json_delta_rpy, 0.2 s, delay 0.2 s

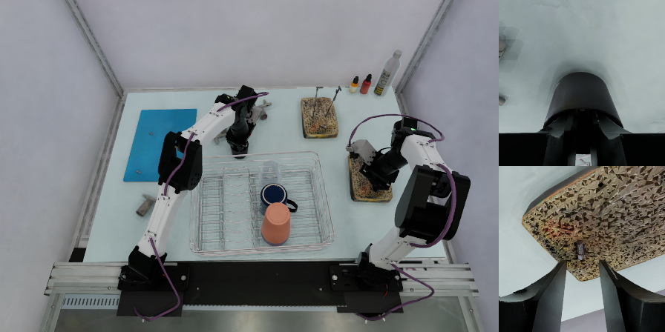R 282 -379 62, 13 23 -96, 85 -53 -1, 34. L 448 64 23, 20 -11 -97, -47 -88 0, 9. Camera -177 1 952, 51 3 -86, 1 -100 -3

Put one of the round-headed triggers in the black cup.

{"right": {"position": {"x": -0.4, "y": -0.2, "z": -3.3}, "grip": 0.40}, "left": {"grip": 0.09}}
